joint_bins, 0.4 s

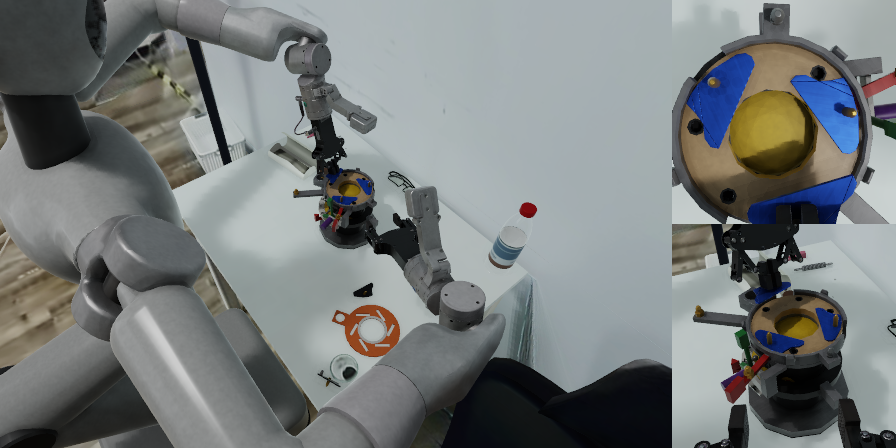R joints 45 87 -64 -96 70 -9 58, 400 -243 267, 31 90 -31, 95 -33 -1, 49. L joints -103 20 114 -76 -72 47 -41, 468 -1 192, 0 -34 -94, -97 -22 8, 5. Camera 21 -565 878, 39 49 -78, 78 -63 0

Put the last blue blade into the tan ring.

128 128 128 128 128 128 128 180 120 104 142 147 146 128 107 0
